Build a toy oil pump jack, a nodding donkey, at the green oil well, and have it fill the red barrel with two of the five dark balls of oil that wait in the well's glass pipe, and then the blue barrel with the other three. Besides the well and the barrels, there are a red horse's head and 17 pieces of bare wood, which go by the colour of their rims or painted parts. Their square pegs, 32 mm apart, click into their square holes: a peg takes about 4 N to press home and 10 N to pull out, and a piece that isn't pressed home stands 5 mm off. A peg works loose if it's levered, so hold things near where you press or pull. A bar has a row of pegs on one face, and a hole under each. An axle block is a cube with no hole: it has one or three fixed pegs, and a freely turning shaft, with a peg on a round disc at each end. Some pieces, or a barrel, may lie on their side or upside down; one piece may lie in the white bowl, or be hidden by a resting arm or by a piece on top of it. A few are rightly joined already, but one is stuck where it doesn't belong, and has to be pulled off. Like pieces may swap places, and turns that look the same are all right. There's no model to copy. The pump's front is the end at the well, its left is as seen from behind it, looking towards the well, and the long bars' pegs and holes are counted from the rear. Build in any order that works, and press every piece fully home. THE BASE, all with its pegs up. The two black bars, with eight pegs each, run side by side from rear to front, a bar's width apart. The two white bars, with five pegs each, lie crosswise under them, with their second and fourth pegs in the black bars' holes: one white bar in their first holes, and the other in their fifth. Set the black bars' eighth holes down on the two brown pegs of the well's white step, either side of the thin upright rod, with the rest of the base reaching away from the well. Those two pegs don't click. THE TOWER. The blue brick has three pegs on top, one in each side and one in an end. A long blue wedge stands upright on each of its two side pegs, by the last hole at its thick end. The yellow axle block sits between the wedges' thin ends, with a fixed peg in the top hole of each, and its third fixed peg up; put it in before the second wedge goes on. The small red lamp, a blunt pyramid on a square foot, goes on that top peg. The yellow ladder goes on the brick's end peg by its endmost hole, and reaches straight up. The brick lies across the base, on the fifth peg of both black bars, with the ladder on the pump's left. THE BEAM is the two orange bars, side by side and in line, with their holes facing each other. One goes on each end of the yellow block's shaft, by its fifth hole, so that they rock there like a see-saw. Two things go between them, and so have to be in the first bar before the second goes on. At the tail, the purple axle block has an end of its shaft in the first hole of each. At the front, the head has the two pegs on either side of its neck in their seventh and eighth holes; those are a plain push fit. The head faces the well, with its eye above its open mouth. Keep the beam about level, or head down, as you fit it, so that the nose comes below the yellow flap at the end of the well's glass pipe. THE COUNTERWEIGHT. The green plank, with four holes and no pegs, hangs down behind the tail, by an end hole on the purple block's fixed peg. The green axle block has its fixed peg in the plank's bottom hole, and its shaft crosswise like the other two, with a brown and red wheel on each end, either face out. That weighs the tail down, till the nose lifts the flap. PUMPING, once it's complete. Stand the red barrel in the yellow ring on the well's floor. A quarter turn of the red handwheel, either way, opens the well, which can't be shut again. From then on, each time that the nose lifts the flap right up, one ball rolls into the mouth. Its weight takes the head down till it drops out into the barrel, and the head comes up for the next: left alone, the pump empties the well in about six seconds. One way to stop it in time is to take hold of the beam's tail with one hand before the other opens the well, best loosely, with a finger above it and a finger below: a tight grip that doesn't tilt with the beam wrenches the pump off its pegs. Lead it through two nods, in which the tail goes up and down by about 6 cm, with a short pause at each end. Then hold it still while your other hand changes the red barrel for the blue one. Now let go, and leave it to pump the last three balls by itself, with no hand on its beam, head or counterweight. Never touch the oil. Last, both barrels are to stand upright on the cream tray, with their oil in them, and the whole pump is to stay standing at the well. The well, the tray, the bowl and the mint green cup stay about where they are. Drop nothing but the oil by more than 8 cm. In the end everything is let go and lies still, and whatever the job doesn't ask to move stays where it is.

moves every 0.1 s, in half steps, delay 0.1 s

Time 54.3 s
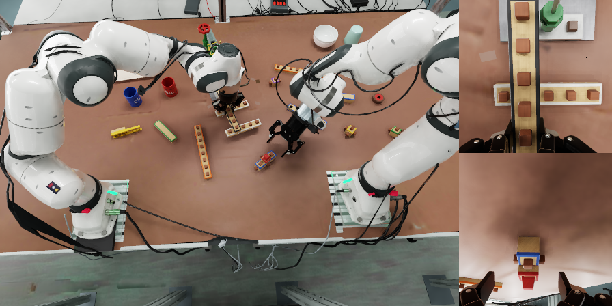C567 R543741354446570453565499424080e612590342 L496744402500600501593500538032e409614351

L498496498
L498496498
L496496496
L496496496
L496496496
L496496496
L496502496
L496508496
L496514496
L496518494
L496520496
L498518496
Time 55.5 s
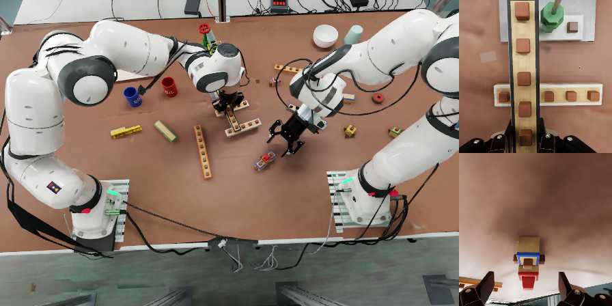C567 R543741354446570453565499424080e612590342 L496745402500600501593500538032e409614351

L498518498
L500516500
L500516500
L500516500
